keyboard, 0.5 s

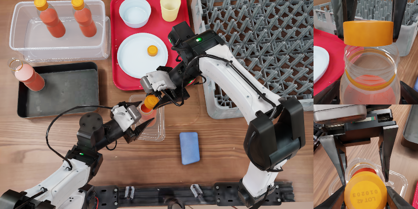R -8 708 237, -65 66 -37, -47 4 88, 38. L -36 763 218, 79 26 56, 57 2 -82, 60. Camera 890, 0 95 30, 100 0 0

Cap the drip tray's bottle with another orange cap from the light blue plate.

R> s1 x4 L> x11
